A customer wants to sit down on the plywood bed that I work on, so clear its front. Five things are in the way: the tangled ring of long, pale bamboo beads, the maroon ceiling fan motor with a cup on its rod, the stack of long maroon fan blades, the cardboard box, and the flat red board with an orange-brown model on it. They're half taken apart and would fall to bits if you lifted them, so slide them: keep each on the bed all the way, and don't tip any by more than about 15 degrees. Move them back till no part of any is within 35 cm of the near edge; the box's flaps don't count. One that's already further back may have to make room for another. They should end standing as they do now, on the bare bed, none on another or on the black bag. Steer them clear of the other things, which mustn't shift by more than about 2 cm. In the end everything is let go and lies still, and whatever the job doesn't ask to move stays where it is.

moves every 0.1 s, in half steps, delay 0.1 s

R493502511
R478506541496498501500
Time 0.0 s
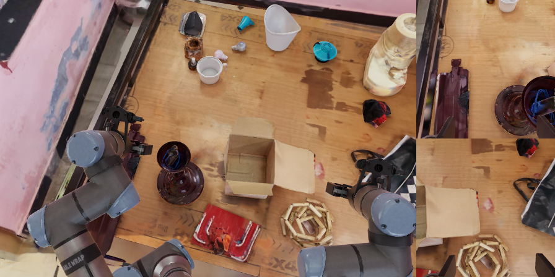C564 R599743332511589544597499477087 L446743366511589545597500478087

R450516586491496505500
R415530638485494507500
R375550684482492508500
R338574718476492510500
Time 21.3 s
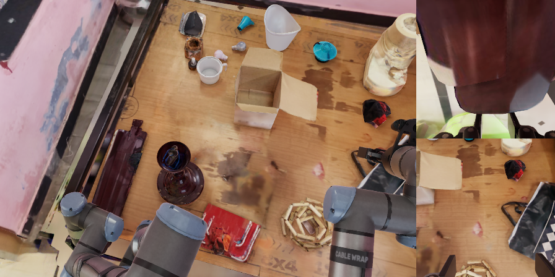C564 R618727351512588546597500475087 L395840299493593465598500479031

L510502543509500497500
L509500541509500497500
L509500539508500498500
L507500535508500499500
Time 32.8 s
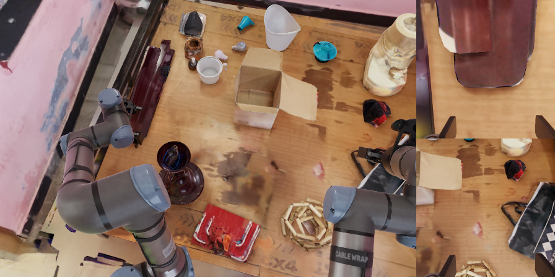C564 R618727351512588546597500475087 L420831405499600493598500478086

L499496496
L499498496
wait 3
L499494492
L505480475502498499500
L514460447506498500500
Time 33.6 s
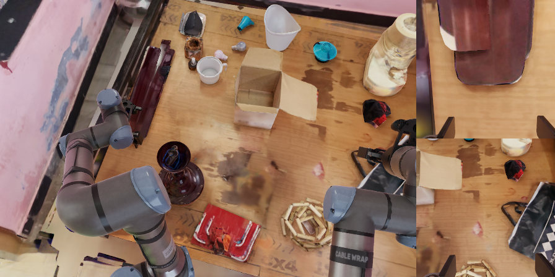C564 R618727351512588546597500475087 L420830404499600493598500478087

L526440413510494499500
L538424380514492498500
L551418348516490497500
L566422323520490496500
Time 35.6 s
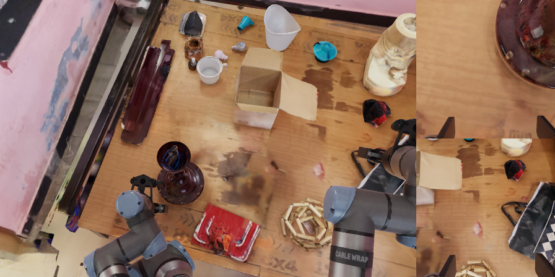C564 R618727351512588546597500475087 L448825339502598521600499492087

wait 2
L507502502
L521504508501498502500
L546510512505498503500
L573516516508496504500
L599520518512494504500
L618522514515492501500
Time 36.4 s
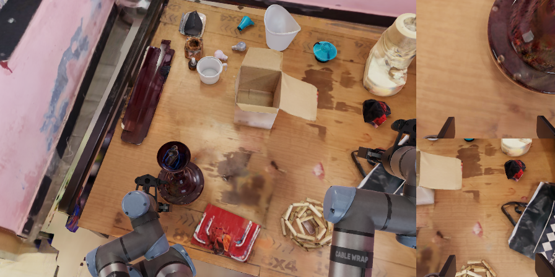C564 R618727351512588546597500475087 L453826340501597523600500493087

L626522507518492498500
L620518499518494496500
L597514493515496495500
L567508493509496497500
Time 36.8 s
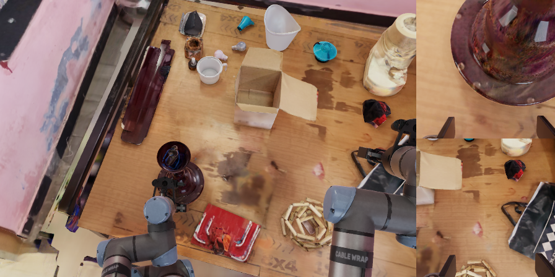C564 R618727351512588546597500475087 L467828342500596530600501496087

L540506495506498498500
L520502498
L510502499
L504500499
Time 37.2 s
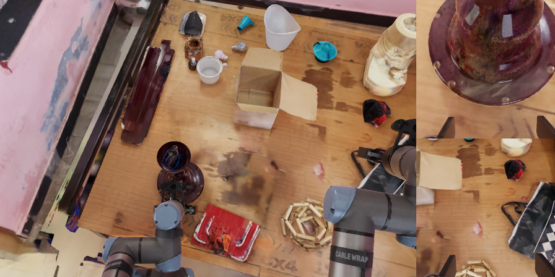C564 R618727351512588546597500475087 L473829341501594533600500497087

hold
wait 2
L501512502
L499524504
L500536506
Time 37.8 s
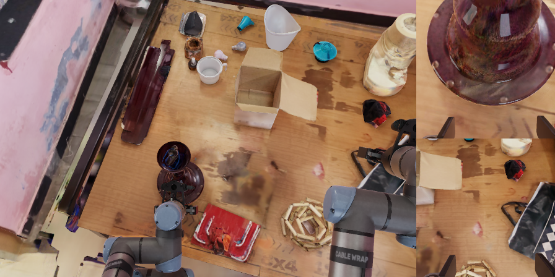C564 R618727351512588546597500475087 L474829341501594533600500497087

L499542509
L500536506
L498538507
L498540507
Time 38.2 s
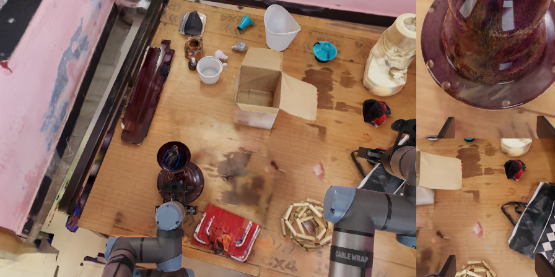C564 R618727351512588546597500475087 L474834342501594533600500497087

L498542507
L499544509
L499540511
L501534515
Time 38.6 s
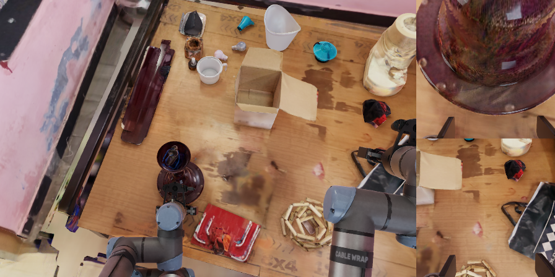C564 R618727351512588546597500475087 L474838343501594533600500497087

L500524519
L501516523
L501508527
L502504531
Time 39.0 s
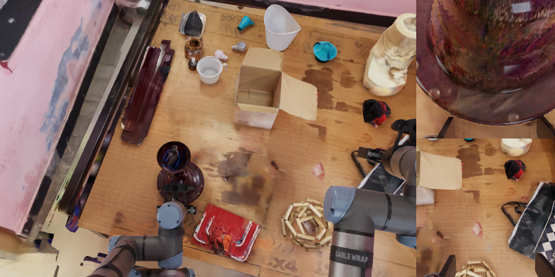C564 R618727351512588546597500475087 L474842344501595533600500497087

L502502531
L502500531
L500498534
L500498534
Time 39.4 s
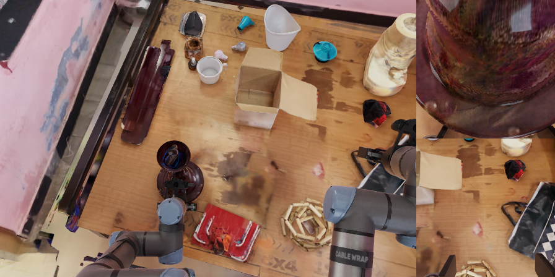C564 R618727351512588546597500475087 L474843347501595532600500497087

L500498540
L500498546
L500498540
L501496542
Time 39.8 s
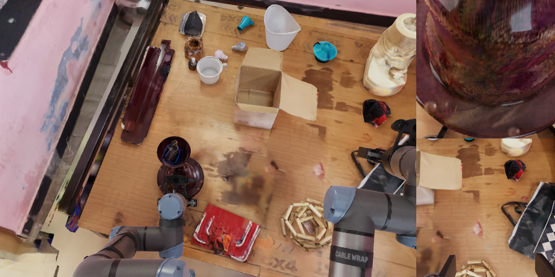C564 R618727351512588546597500475087 L474843352501595532600500497087

L502496544504500499500
L502496537
L500496540
L502498544
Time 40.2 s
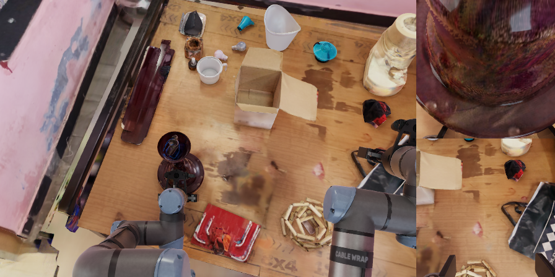C564 R618727351512588546597500475087 L474843356501594533600500497087

L502498537
L501498542
L502498544
L502498537
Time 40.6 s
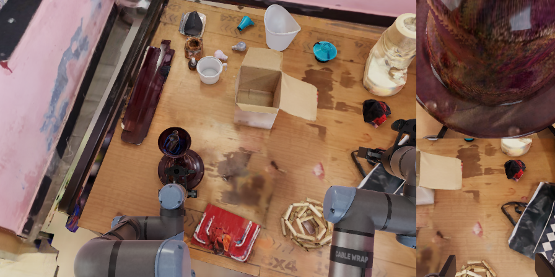C564 R618727351512588546597500475087 L474843360501594533600500497087

L500498540
L501498542
L501498535
L500498540503500501500
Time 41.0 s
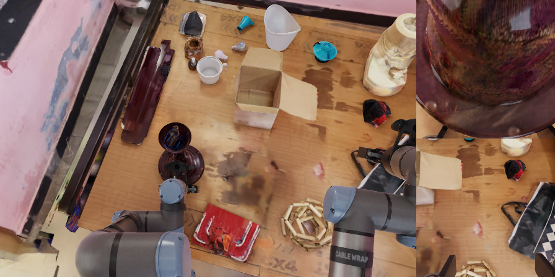C564 R618727351512588546597500475087 L474843364501594533600499497087

L502498544
L502496537
L500496540
L502496544
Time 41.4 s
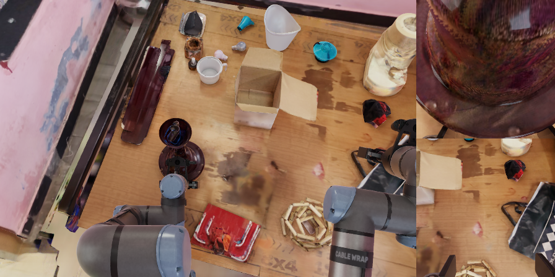C564 R618727351512588546597500475087 L474843368501594534600500497087

L501498535
L500498540504500499500
L501498542
L501498535
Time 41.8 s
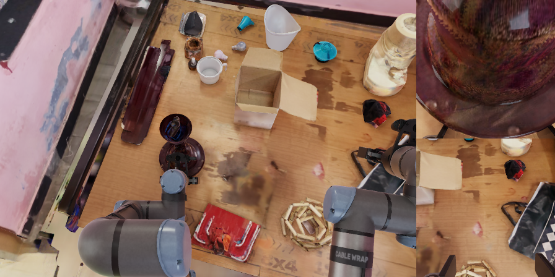C564 R618727351512588546597500475087 L475842373501594534600500497087

L501498542
L502498544
L502498537
L500498540
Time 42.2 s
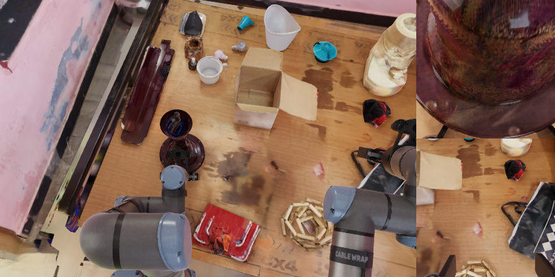C564 R618727351512588546597500475087 L475843377501594535600500497087

L502498544
L501498535
L500498540
L501498542
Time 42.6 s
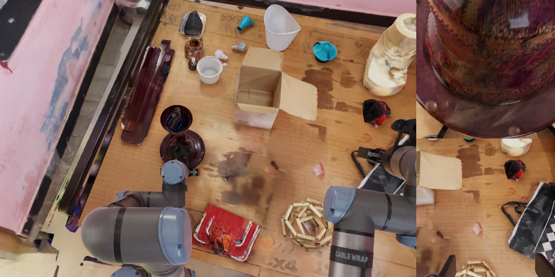C564 R618727351512588546597500475087 L475843381501594535600500497087

L501498535
L502498539503500501500
L502498544
L502498537
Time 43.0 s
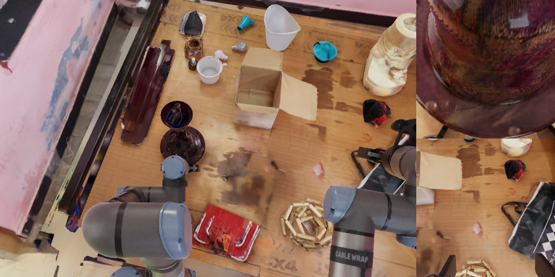C564 R618727351512588546597500475087 L475843385501594535600500497087

L500498540
L501498542
L501498535
L500498540502500499500
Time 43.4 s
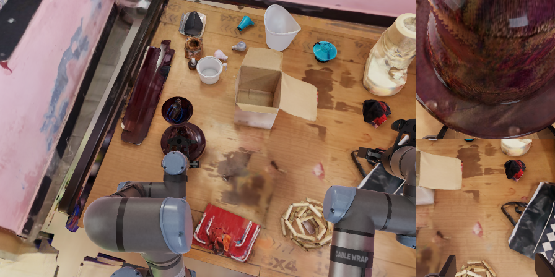C564 R618727351512588546597500475087 L475843390501593536600500497087

L501498542
L501498535
L502498539
L502498544504500499500
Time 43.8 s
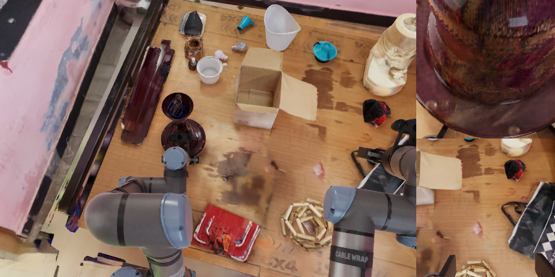C564 R618727351512588546597500475087 L475843394501593536600500497087

L502498537
L501498542
L502498544
L500498538
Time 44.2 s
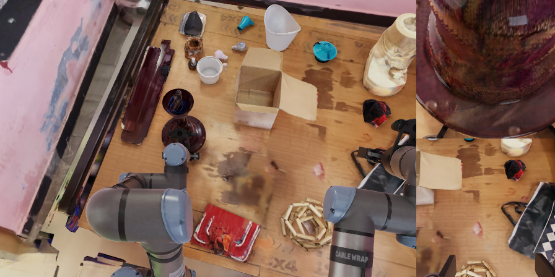C564 R618727351512588546597500475087 L475843398501593537600500497087

L501498527
L500498519
L500496500
L499494485
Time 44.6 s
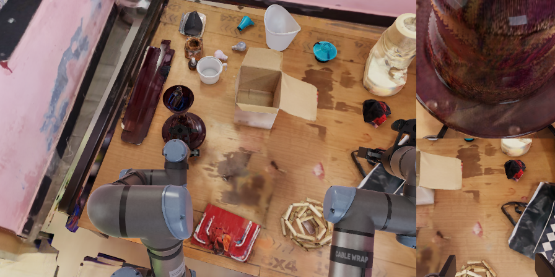C564 R618727351512588546597500475087 L476842401501593537600500497087

L498492475
L498492473
L498482473
L499474477
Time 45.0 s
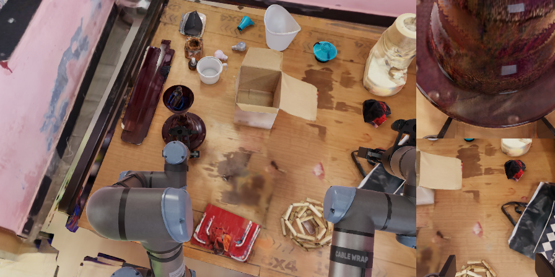C564 R618727351512588546597500475087 L475842399501593537600500497087

L499466477
L499460477
L499458477
L499456477
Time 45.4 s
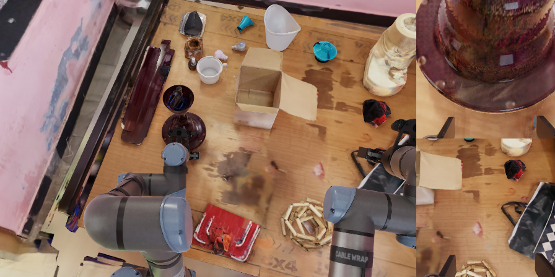C564 R618727351512588546597500475087 L475838396501593537600500497087

L499458477
L501468483
L500478487
L500488494
